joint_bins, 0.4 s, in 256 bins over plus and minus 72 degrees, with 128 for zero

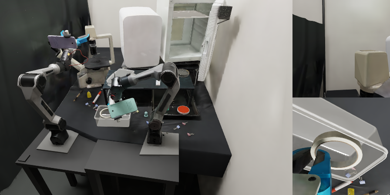R joints 85 73 -43 -25 52 22, 151 -20 62, 36 23 -90, -52 85 1, 9. L joints -5 81 -57 -5 -40 145, 517 261 421, 92 -5 39, -4 -100 -2, 135. Camera -714 -240 786, 81 2 -58, 3 -100 1

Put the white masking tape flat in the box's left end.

128 134 136 122 116 136 0 128 128 128 128 128 128 255
